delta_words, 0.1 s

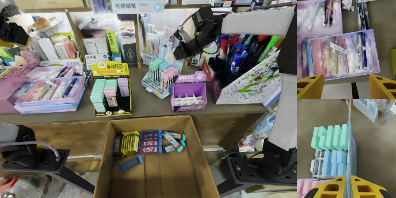R 128 324 596, -58 71 39, 70 20 69, 3. L -452 184 444, 1 88 48, 100 1 -4, 51. Camera 492, -1 72 69, 100 2 0

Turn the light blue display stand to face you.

R left 34 up 9 near 7 tipaway 1 ccw 15 tipleft 2 close 2 L open 1
